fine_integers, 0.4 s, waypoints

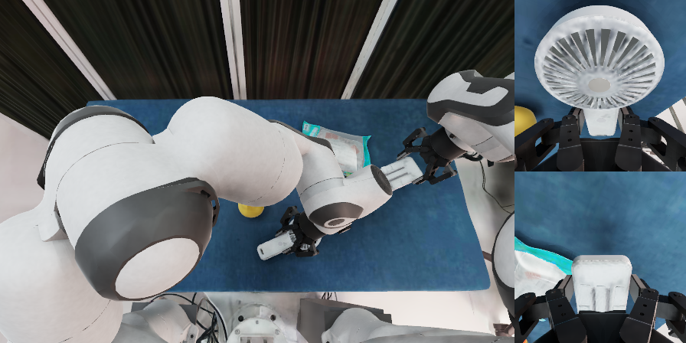R 418 -378 125, -14 29 -95, -90 -44 0, 63. L 228 -59 38, -27 51 -82, -90 -43 3, 38. Camera 112 7 857, 36 2 -93, 4 -100 -1
41833,-37796,12479,-24963,15535,4131,6298,22813,-5863,3768,-23136,14706,7523,3819

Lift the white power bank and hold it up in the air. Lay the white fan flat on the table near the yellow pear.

41583,-37685,12366,-24916,15621,4128,2291,23119,-5838,2920,-22803,14370,7518,19
